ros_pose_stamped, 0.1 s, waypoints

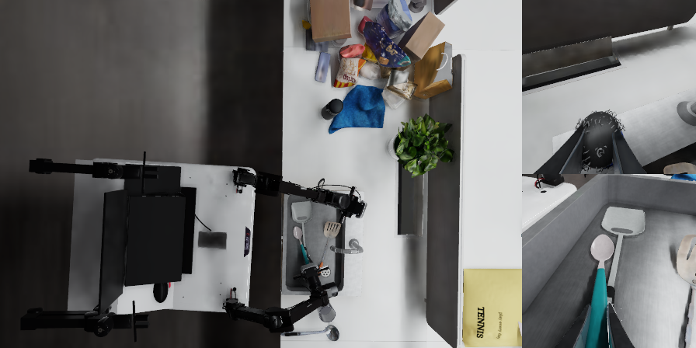R 329 -54 45, -31 82 -48, 93 36 2, 17. L 538 195 157, 84 -26 -48, -30 -96 0, 26. Camera 67 349 2000, 2 -1 -100, 100 6 1
right_pose: {position: {x: 0.3293, y: -0.0541, z: 0.0447}, orientation: {x: -0.481, y: -0.713, z: -0.296, w: 0.416}}
right_gripper: {position: 0.0172}
left_pose: {position: {x: 0.5379, y: 0.1947, z: 0.1573}, orientation: {x: 0.851, y: -0.129, z: 0.504, w: 0.075}}
left_gripper: {position: 0.0259}

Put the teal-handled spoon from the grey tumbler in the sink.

right_pose: {position: {x: 0.3241, y: -0.0570, z: 0.0436}, orientation: {x: -0.492, y: -0.706, z: -0.284, w: 0.424}}
right_gripper: {position: 0.0381}
left_pose: {position: {x: 0.5377, y: 0.1955, z: 0.1534}, orientation: {x: 0.852, y: -0.128, z: 0.501, w: 0.082}}
left_gripper: {position: 0.0000}
